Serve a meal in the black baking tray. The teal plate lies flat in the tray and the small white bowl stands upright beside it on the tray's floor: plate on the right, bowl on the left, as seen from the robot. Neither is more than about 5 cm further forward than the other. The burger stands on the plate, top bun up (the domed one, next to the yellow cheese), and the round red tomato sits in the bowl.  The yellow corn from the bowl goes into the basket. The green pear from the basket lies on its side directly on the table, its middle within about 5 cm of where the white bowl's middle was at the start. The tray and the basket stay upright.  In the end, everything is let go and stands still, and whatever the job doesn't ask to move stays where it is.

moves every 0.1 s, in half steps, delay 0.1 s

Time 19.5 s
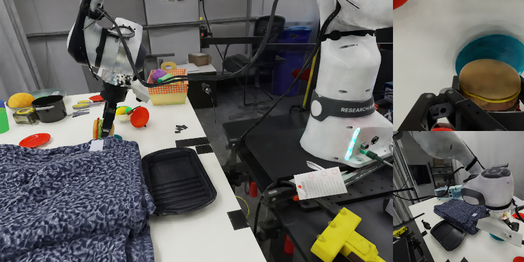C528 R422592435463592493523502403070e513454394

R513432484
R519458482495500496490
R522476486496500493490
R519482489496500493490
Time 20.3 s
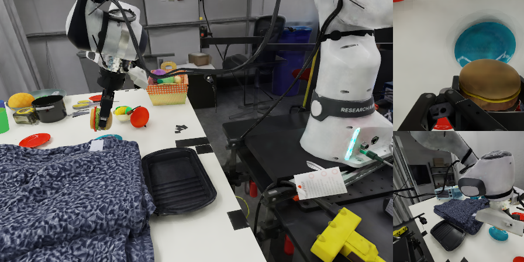C528 R423584434464593492523500403070e517449391

R503496498
hold
R498504501
R497504502
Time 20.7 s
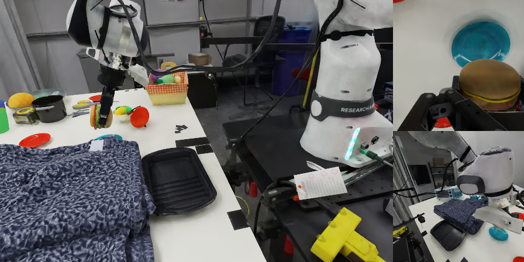C528 R424583433464593491523500403070e518447391

R497504502
R495504503
R495504503
R495504503
R495504503
R495504503
R506504501496504493490
R516506499491508487490
R531508496485514474490
R542508494482518466490
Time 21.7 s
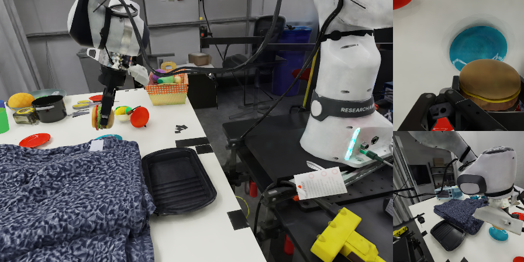C528 R427584433470595488520495402070e518447391

R547508491481522460490
R547508491481524457490
R547510491482524455490
R545512492483524453490
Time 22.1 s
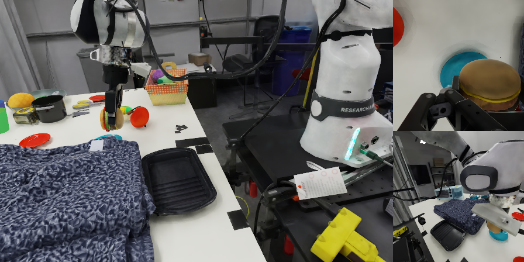C528 R435584431489597480507481402070e518448390

R543514493486522454490
R542514494488522453490
R542514494488522453490
R542514494489522452490
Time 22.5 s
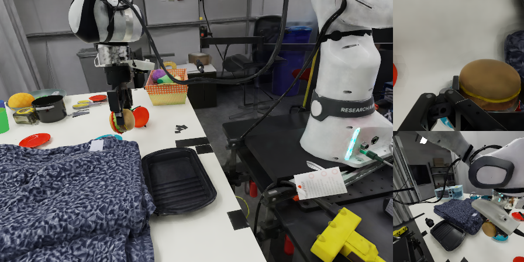C528 R444585429510595472490472404070e515451390

R542514494491522451490
R540514495491520451490
R541514497493520450490
R539514498493520450490
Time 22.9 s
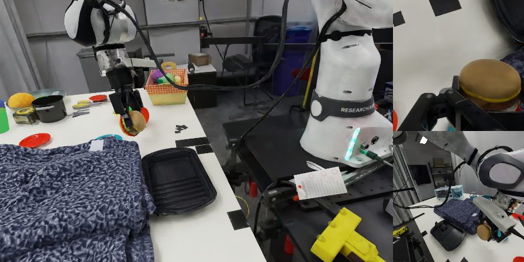C528 R452586427527590465475472407070e512456391

R539514498494518448490
R539514498494518448490
R538514496497516449490
R538514496497516449490
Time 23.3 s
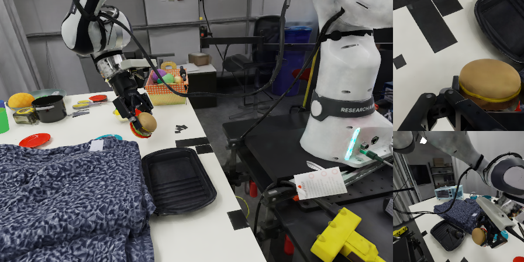C528 R462587425548577458458479412070e507465394

R538514496497514449490
R537514494498514446490
R534516494498512451490
R530520494499510452490
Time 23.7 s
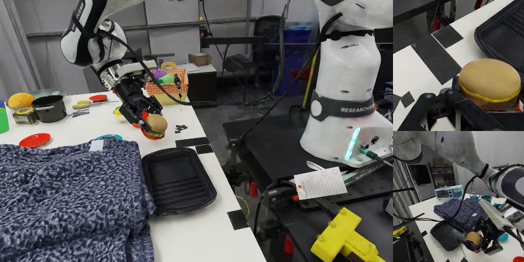C528 R470587424563562453447491416070e503475397

R517518496499506467490
R503524498498504479490
R493526497498502489490
R491524497497502492490
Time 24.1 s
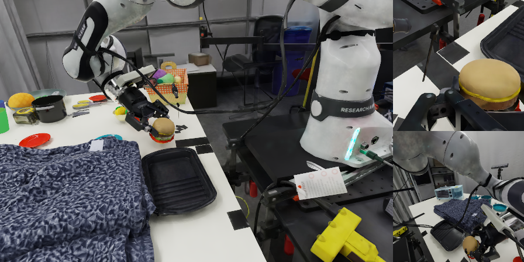C528 R474591424571552452444500417070e501484400

R489522495497502495490
R489518495
R488518493
R488518493
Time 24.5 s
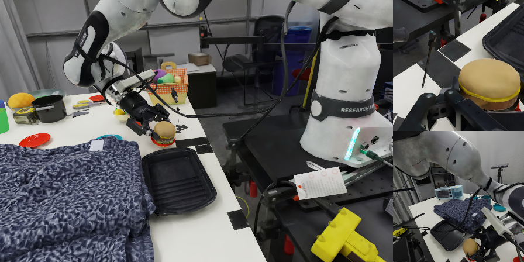C528 R475594425572551452444502417070e500488401

R487516492
R487516492
R487516492
R486514493496502501518
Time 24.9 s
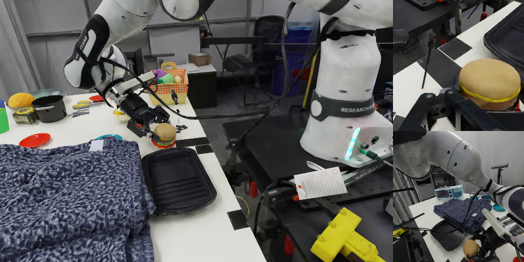C528 R475595424572550453444502417070e500489401

R486514493496502501518
R486514493496502501518
R487512492496502501513
R487508492
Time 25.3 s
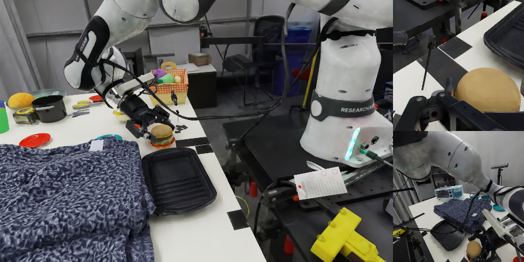C528 R475596424572550452444502417088e500490402

R488506493
R492502496
R496500498
hold
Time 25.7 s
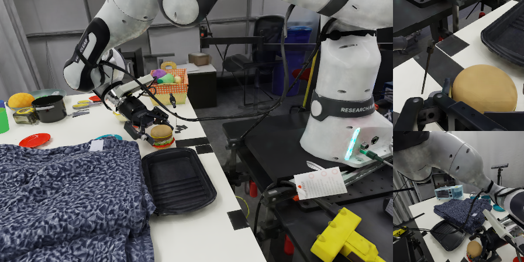C528 R473596424572549451444500417088e500492403

hold
R499500496
R499500496
hold
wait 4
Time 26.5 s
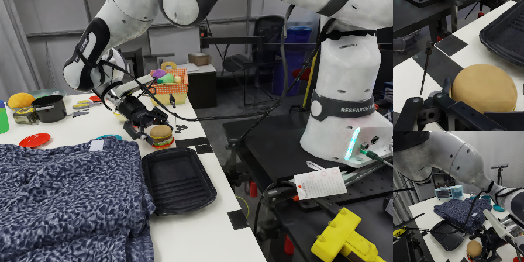C528 R473596424572549451443500418088e500491403

hold
R493476504
R486452512
R463418520507500503460
R444392528512500504460
R425408521526498509460
R416438511537496512460
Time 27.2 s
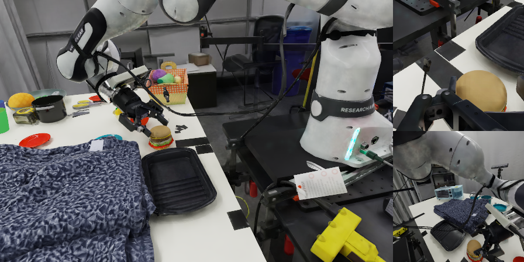C528 R467586426571552452443503418067e500489403

R415470502545492513460
R417494498550490514465
R417508498553488515474
R417510502553488515483
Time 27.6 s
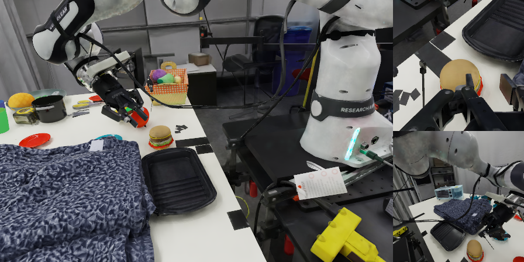C528 R453582424567565465443516419030e500486397

R419506508554490517493
R415504513554490517500
R415504516555492518500
R413504517555492518500
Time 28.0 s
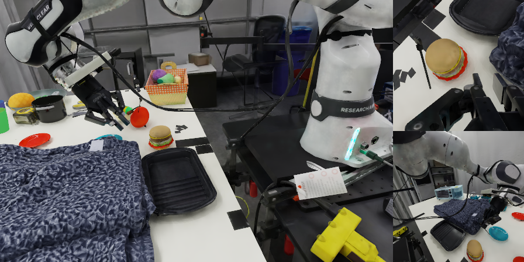C528 R441583421563576484443531424023e499486389

R411508518555490518500
R410510517555490518500
R408512518555490518500
R407514519555490518500
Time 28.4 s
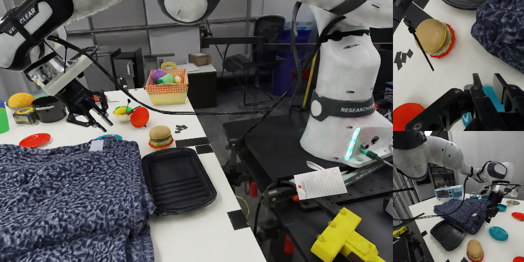C528 R431583420557582502441542431023e499488383

R428510522542490513500
R433516523538490510500
R439520524534490511500
R442522524534490511500e495570518
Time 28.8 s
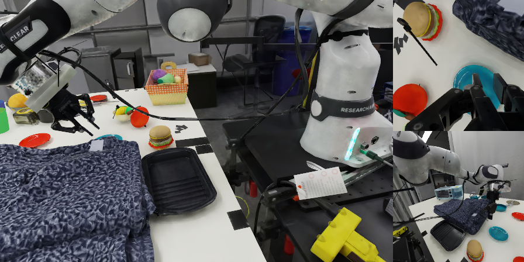C528 R421585419551584520439552440023e498495381

R446520524528490510500
R453520524523490509500
R461518524517492508500
R468516524516492506500
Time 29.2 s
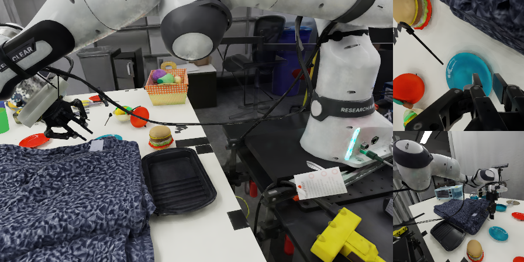C528 R416589419547583529437555445023e498503382

R474512522513492506500
R477510520512492504500
R479508516511492502500e505550533
R479506516511494502500e504542531
